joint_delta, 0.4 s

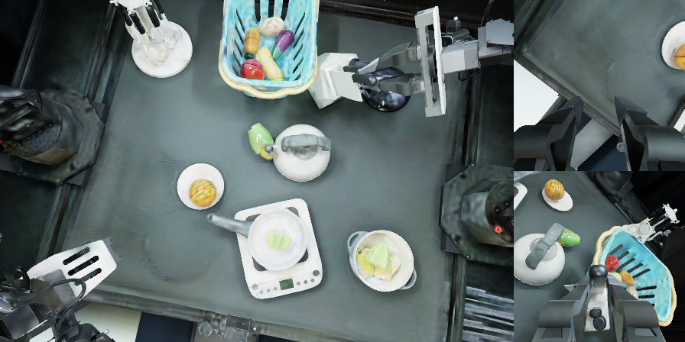R joints -50 -19 42 64 48 46, 155 -131 219, -7 82 -57, 70 45 55, 14. L joints -45 -4 14 0 84 4, -210 247 185, 8 5 -100, 65 -76 1, 32. Camera -114 1 719, 17 3 -99, 18 -98 0

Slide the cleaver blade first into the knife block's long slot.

R503596505584460375486 L500500500500500500501
